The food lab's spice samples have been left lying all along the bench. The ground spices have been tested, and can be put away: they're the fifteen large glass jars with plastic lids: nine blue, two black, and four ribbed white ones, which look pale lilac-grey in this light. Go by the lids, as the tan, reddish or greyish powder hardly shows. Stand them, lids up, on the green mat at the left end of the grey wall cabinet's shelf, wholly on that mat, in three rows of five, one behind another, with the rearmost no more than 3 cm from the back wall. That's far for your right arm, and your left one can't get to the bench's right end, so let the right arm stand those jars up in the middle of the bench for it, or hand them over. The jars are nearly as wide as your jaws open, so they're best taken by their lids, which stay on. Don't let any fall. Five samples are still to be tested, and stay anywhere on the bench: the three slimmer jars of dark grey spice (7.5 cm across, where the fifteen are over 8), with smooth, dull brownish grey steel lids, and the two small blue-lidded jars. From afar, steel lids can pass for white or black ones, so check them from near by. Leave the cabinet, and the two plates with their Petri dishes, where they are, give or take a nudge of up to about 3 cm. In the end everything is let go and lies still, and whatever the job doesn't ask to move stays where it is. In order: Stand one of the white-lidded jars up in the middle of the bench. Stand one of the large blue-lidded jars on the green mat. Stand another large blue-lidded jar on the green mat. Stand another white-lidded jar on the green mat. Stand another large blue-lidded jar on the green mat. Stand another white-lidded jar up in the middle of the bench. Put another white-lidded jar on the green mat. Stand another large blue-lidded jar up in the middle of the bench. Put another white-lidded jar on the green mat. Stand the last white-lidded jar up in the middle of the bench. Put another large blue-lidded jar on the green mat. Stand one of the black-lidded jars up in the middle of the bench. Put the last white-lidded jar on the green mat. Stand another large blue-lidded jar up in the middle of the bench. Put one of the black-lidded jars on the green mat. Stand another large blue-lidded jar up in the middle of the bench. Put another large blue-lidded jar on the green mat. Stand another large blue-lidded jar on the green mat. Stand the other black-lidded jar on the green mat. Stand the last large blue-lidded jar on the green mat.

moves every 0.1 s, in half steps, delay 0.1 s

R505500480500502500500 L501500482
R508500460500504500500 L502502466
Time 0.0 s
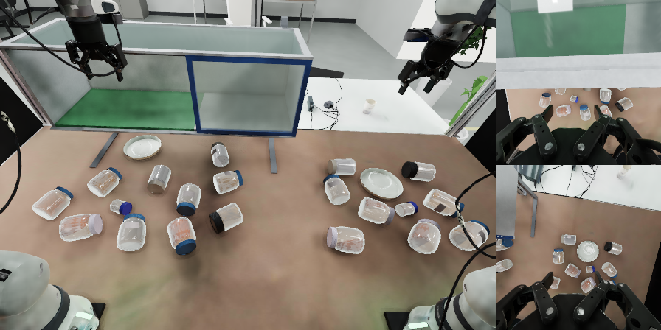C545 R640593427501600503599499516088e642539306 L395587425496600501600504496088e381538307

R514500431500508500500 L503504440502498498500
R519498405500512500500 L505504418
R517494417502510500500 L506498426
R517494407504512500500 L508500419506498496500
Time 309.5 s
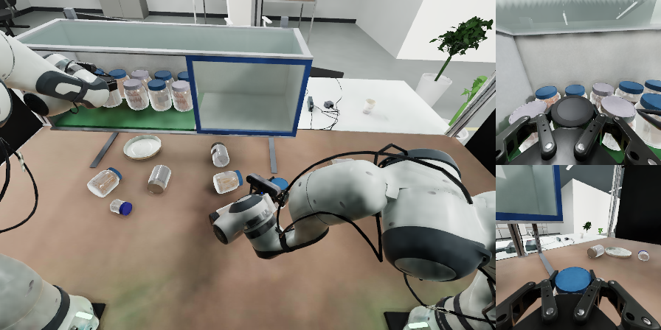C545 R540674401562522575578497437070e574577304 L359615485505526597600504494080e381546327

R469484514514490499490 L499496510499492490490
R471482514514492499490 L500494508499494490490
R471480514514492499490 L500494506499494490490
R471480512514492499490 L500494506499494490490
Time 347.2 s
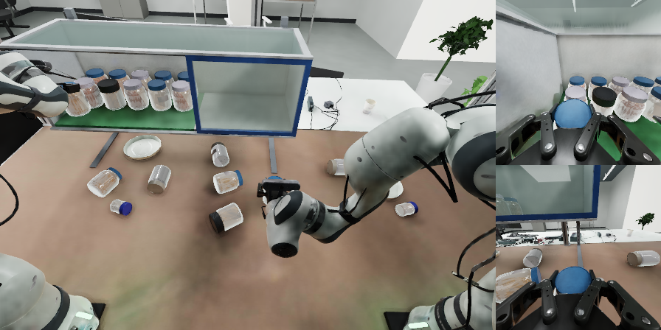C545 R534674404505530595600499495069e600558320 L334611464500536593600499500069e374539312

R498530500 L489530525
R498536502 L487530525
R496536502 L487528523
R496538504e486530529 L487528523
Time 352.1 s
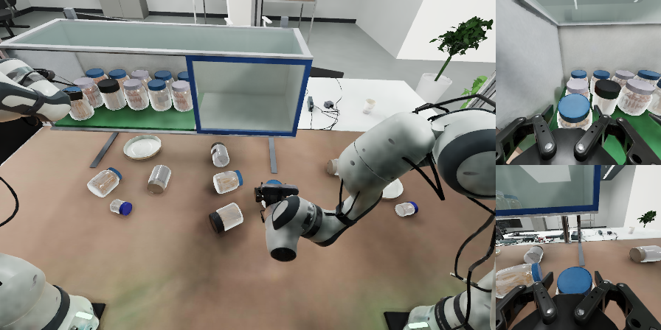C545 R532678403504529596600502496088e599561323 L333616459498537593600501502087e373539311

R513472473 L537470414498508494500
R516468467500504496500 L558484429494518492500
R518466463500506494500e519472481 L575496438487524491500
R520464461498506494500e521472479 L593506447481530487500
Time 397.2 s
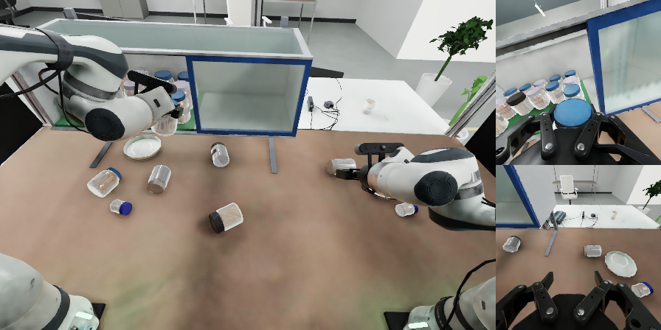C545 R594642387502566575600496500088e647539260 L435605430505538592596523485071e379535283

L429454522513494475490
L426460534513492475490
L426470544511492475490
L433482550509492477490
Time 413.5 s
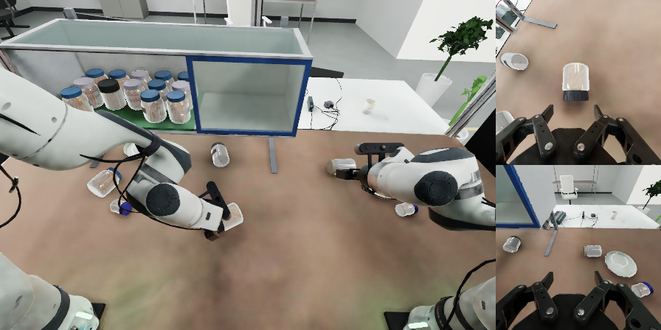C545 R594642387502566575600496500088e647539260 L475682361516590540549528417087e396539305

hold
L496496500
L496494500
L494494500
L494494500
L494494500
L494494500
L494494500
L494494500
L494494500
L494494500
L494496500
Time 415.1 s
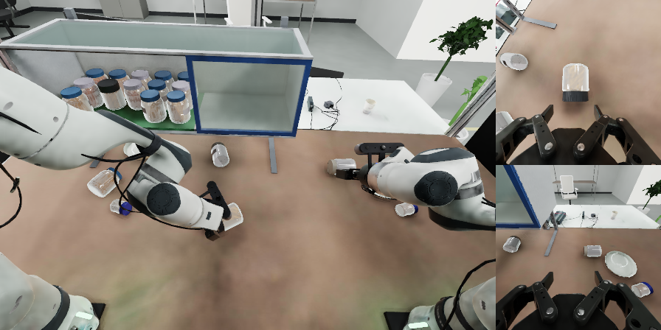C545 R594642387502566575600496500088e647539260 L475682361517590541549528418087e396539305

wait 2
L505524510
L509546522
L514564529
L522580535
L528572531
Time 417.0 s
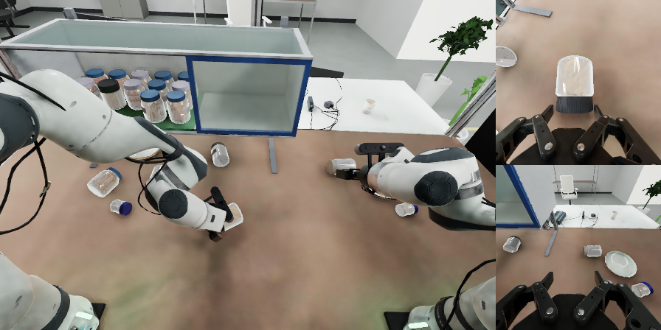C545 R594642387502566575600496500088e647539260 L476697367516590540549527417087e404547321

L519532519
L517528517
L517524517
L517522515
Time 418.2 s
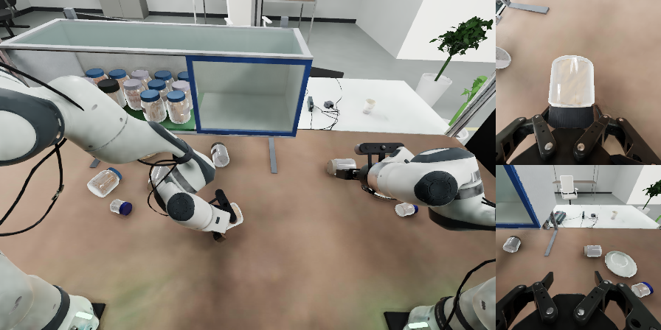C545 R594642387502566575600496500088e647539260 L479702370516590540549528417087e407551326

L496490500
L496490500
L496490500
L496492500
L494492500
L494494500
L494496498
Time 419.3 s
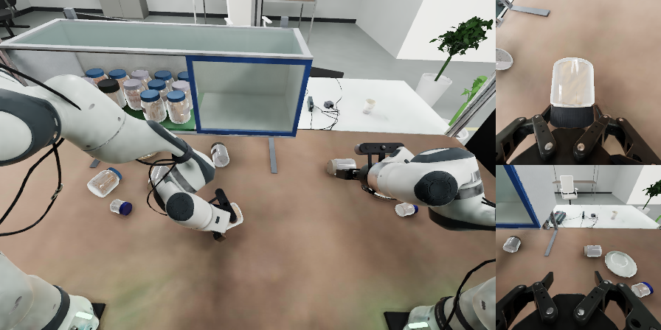C545 R594642387502566575600496500088e647539260 L479701370517590541549528418087e407551325

hold
hold
hold
L500502500500500500474
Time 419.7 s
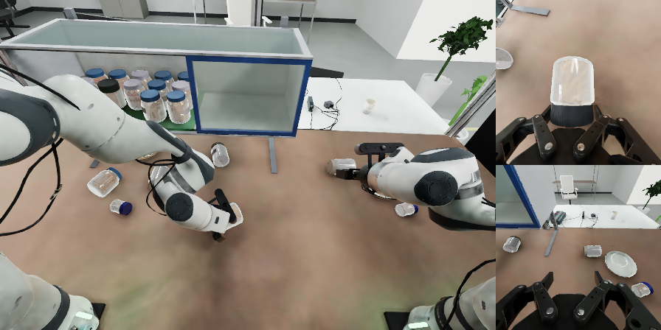C545 R594642387502566575600496500088e647539260 L478701369517590541549529418087e407550325

L500502500500500500474
L500502500500500500475
L500502500500500500482
L500502500500500500482
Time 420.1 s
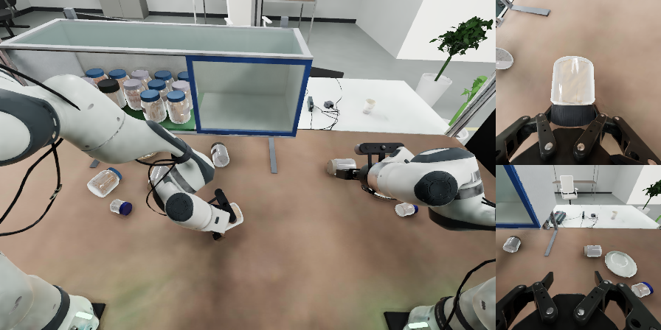C545 R594642387502566575600496500088e647539260 L478701369516590541549529418080e407550325

L500502500500500500482
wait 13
L500498500498500502490
L502496500
L502492500494498506490
L504486500493496510490
L506478500489494519490
L508472500487494523490
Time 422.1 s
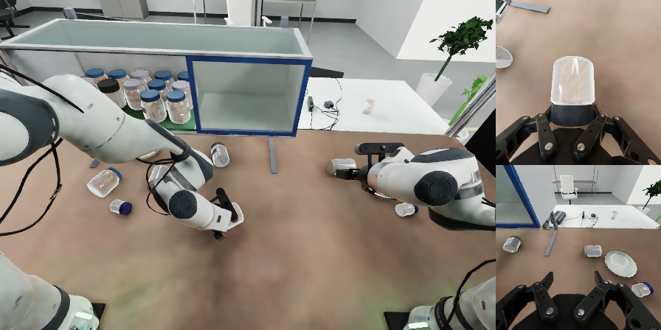C545 R594642387502566575600496500088e647539260 L479700369512591539550528418080e407550325

L510464499484494529490
L514458501482492533490
L520452505478492535490
L530448506476490537490
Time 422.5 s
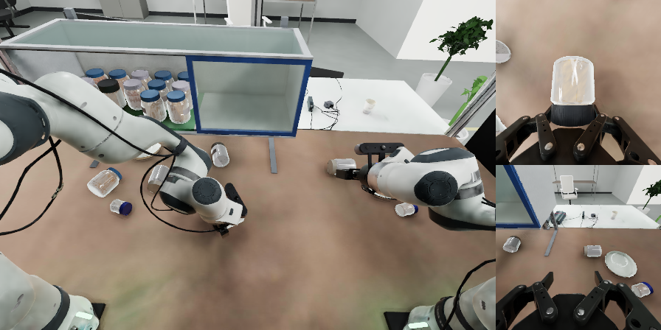C545 R594642387502566575600496500088e647539260 L479696369493595531550530419080e407549323

L539446510474490535490
L549452509470488534490
L549460509465482528490
L546468505463476524490
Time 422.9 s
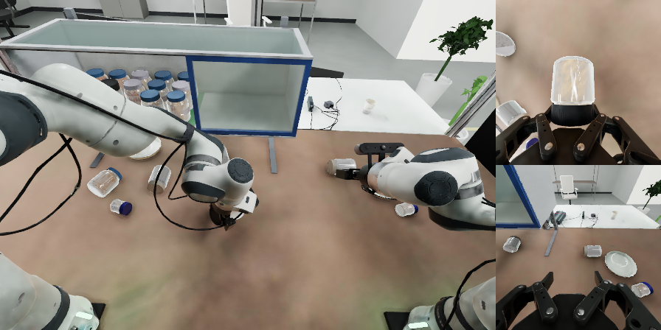C545 R594642387502566575600496500088e647539260 L479686370471594520551533420080e409551324

L538474504461470516490
L530474502459468510490
L522472501460464502490
L514468505462462496490
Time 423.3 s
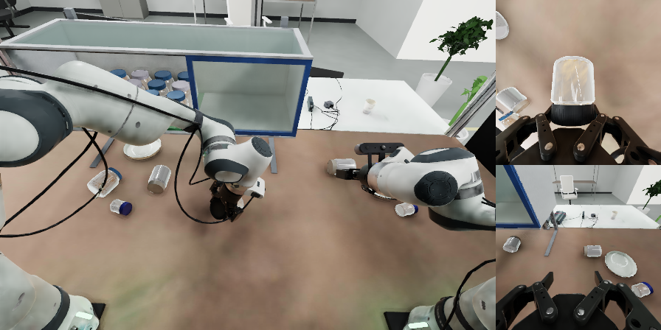C545 R594642387502566575600496500088e647539260 L479682371461592500562526426080e411556330

L504464508463458490490
L498462508465458486490
L494460508467456482490
L492458506469456480490
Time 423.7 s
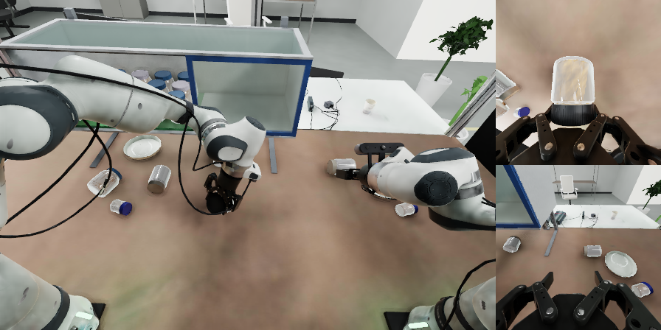C545 R594642387502566575600496500088e647539260 L476678373466591478579515441080e408557334

L490450505473456477490
L486442505475456477490
L482434505479456477490
L478430505481454477490
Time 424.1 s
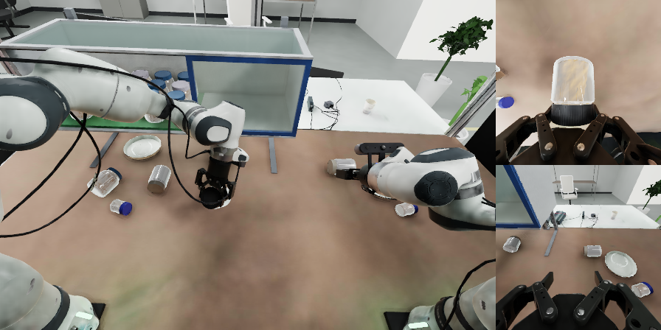C545 R594642387502566575600496500088e647539260 L472673375481590460592502462080e402555336

L474428503485454479490
L470428504485452479490
L470426506487452479490
L468426508489450479490
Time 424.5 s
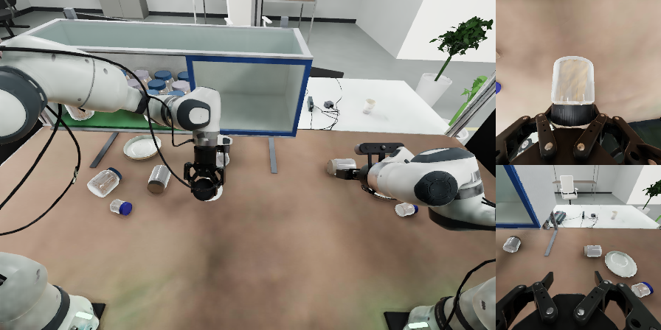C545 R594642387502566575600496500088e647539260 L466665378499587450599493486080e394551333

L469424512491448478490
L467424516493448478490
L467420520495448478490
L467420522497446478490
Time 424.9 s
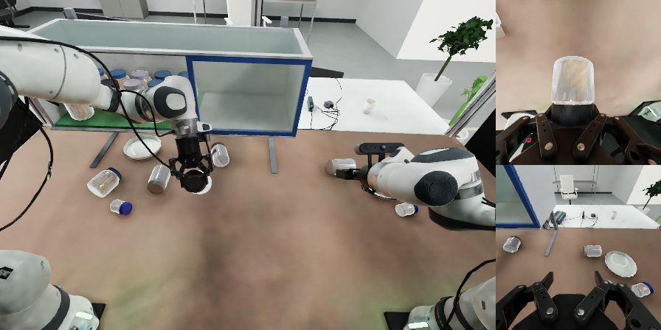C545 R594642387502566575600496500088e647539260 L459657380518583447598486512080e389546326

L483436515499462482490
L496452508501476486490
L512466501503488490490
L524474501501494490490
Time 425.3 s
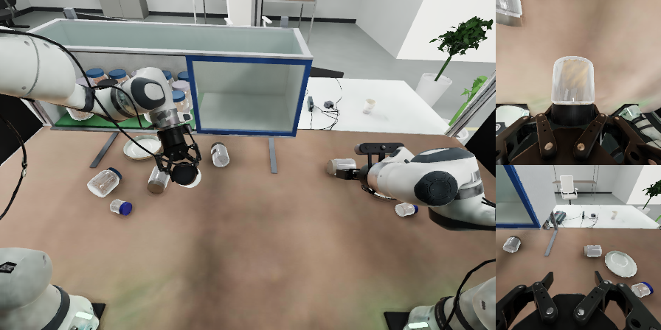C545 R594642387502566575600496500088e647539260 L453652382528582450595483526080e386542320

L526476503501494490490
L526476505503496490490
L522478507503496490490
L514484507504498494490
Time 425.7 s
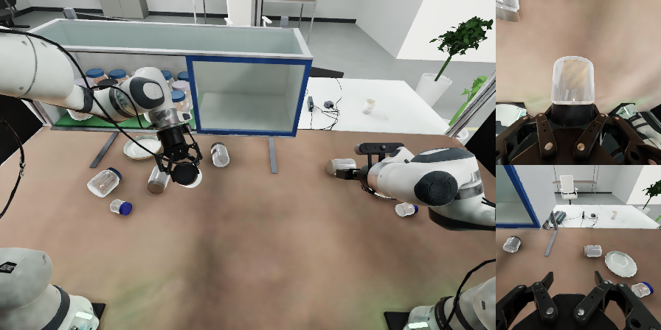C545 R594642387502566575600496500088e647539260 L456650381532580450594481529080e386542319

L506490506504500496490
L502498506
L500504504
L500506504
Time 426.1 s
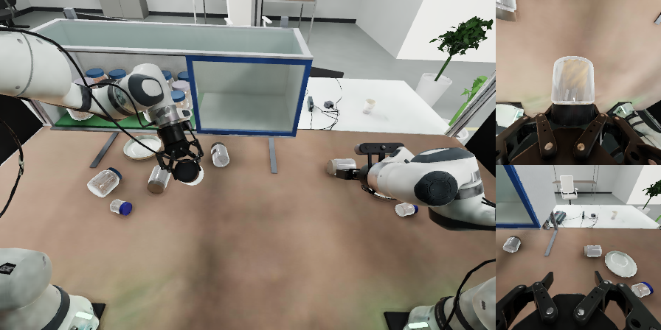C545 R594642387502566575600496500088e647539260 L457648382533581451593479529080e386541318

L500506502
L500506500
L502506500
L502506500
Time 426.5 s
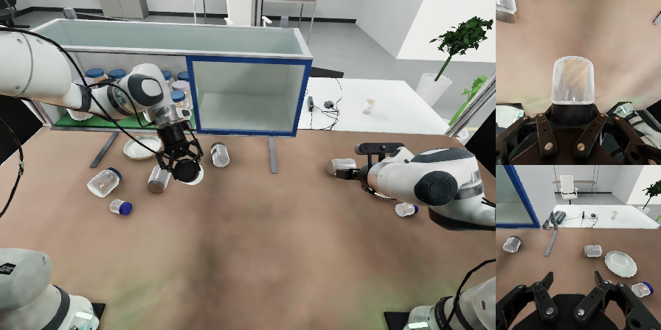C545 R594642387502566575600496500088e647539260 L456649382533581452593479528080e386541318

L502504500
hold
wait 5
L487482511498486494490
L471462520495470490490
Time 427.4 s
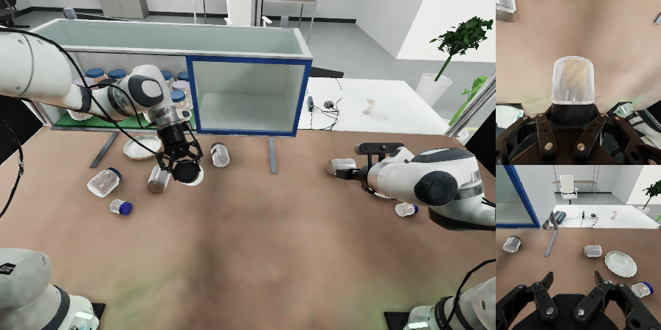C545 R594642387502566575600496500088e647539260 L457649382535580451593478530080e386541317

L454446529495456488490
L436434530495450490490
L427428524496446492490
L427424518496446492490
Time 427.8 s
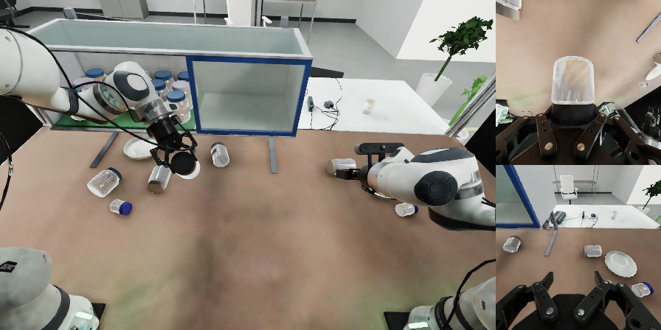C545 R594642387502566575600496500088e647539260 L452643390552575459582471550080e384540314

L431424514494446494490
L435426512492446494490
L437430514490446493490
L437432518489446491490
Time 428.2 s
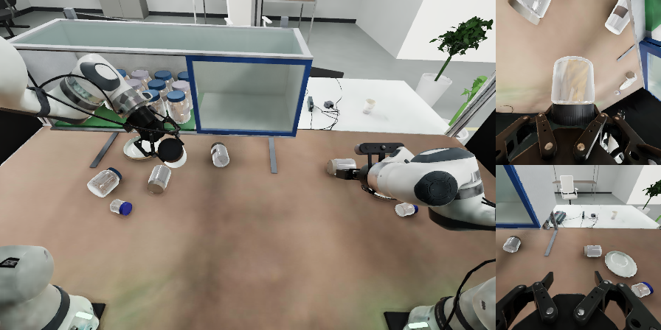C545 R594642387502566575600496500088e647539260 L442632397567570475561467573080e382537304

L437436521489446491490
L437436523489444491490
L439438527489444489490
L440440531489444489490
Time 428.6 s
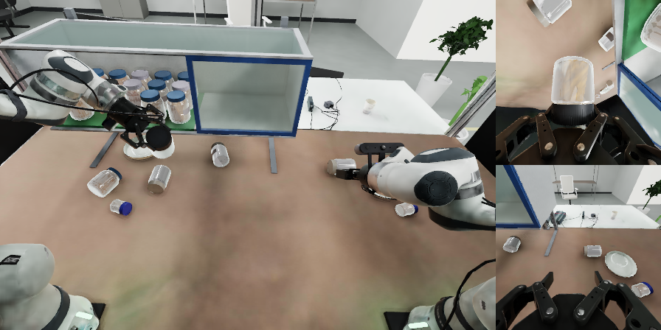C545 R594642387502566575600496500088e647539260 L435624402576564490540467586080e382536298

L440444535489444489490
L440446537489444489490
L442446539489444489490
L442446539489446487490
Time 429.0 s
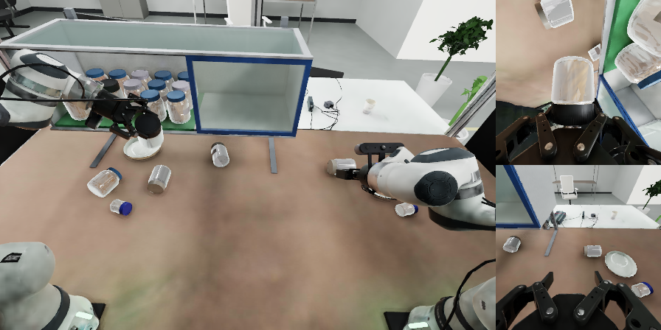C545 R594642387502566575600496500088e647539260 L426617411581558509513468594080e381536293

L442446541491446484490
L442448541491446484490
L442452541491446484490
L442454541491446482490
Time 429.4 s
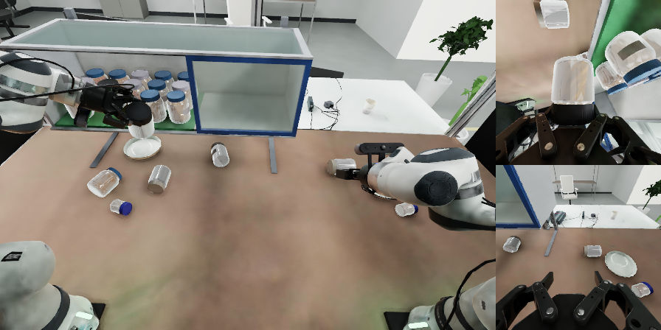C545 R594642387502566575600496500088e647539260 L418610420580552529485471594080e382535289

L444456541493446482490
L444458539493446482490
L444462539493446482490
L444464537493446482490
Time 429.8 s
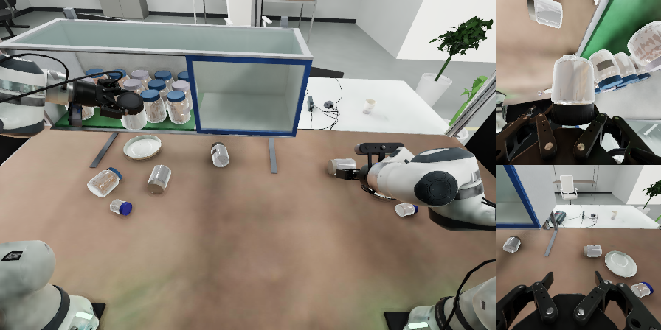C545 R594642387502566575600496500088e647539260 L409606430574546549457475587080e382535287

L446468537495448482490
L450472537495448482490
L454480537495448482490
L454486537493448482490
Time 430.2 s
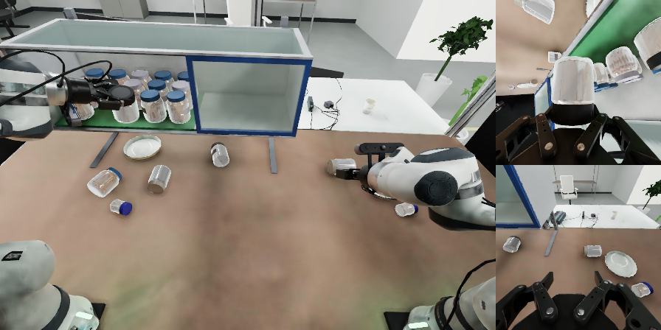C545 R594642387502566575600496500088e647539260 L400603438561540568433481572080e383535285

L456494536493450480490
L456502540493452480490
L459514552493452478490
L459526564493454478490
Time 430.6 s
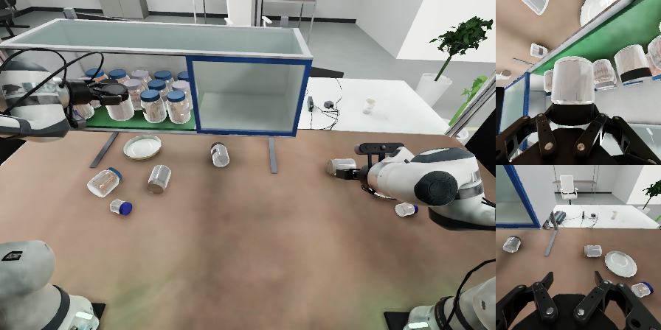C545 R594642387502566575600496500088e647539260 L391605443544537582415490551080e384536287

L477518557495470486490
L484518567497478490490
L486512569500482492490
L486510571502484494490
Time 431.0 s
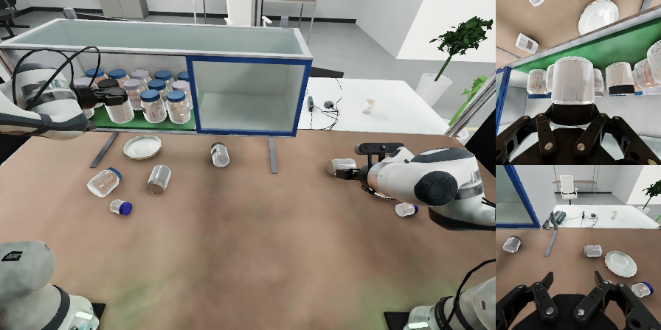C545 R594642387502566575600496500088e647539260 L387610449534537587407498537080e383536293

L490506565502488496490
L495504558504492498490
L497498550504494500490
L500494544
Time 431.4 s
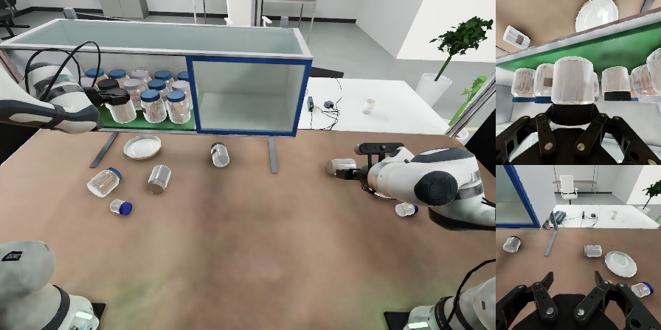C545 R594642387502566575600496500088e647539260 L385614455529537588405500532080e381536301

L500490540
L500488538
L500490536
L500490536504498500490
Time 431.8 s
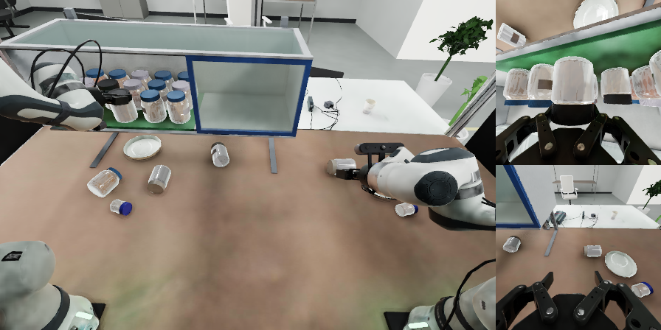C545 R594642387502566575600496500088e647539260 L385616458529537588405500531080e380537305

L500488532
L502486528
L501482524
L503480520
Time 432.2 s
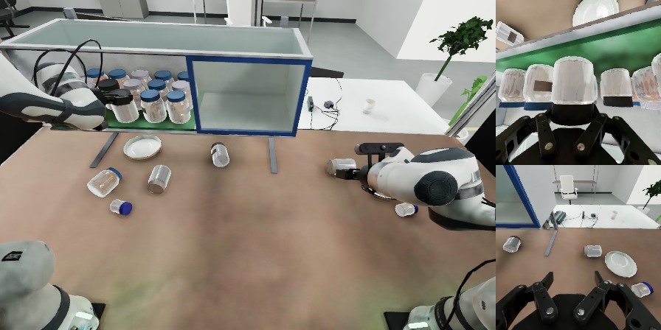C545 R594642387502566575600496500088e647539260 L385617460528537588405501530080e379538307

L503478518
L503478518
L501482516
L499488512
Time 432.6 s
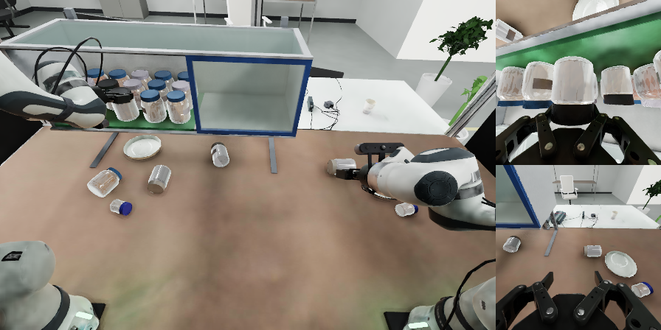C545 R594642387502566575600496500088e647539260 L386615461528536589405500530080e379538307

L496496506
L496502502
L496502500
hold
